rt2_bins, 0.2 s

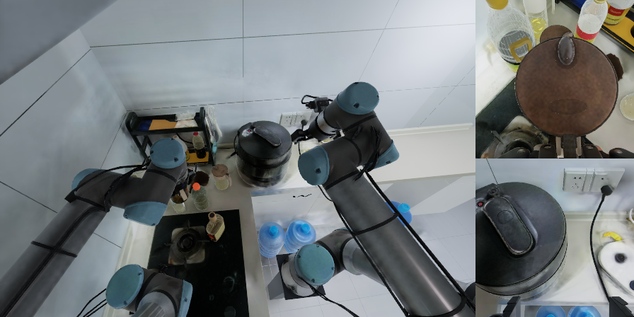R 377 -357 397, 45 0 -89, 0 -100 0, 87. L 271 136 299, 25 17 -95, 63 -78 3, 19. Camera -108 -59 911, 64 -4 -77, -9 -100 -3

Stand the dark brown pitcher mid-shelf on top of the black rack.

0 128 128 128 128 128 128 1 163 146 148 129 129 120 255
